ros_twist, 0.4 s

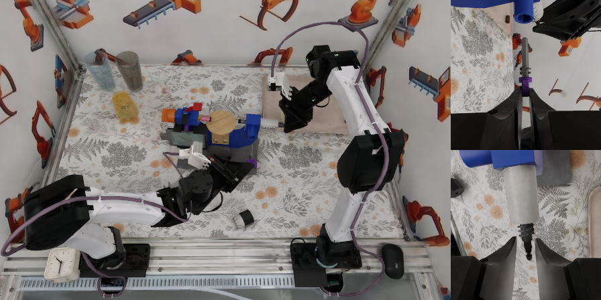R 335 -192 204, -4 58 -81, 96 -21 -20, 21. L 202 -71 203, 78 -61 -15, -2 -26 97, 8. Camera -172 7 954, 49 -2 -87, -1 -100 2

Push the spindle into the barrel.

right_twist: {linear: {x: -0.001, y: 0.001, z: -0.001}, angular: {x: 0.00, y: 0.00, z: 0.00}}
right_gripper: {position: 0.021}
left_twist: {linear: {x: 0.000, y: 0.000, z: 0.000}, angular: {x: 0.00, y: 0.00, z: 0.00}}
left_gripper: {position: 0.000}
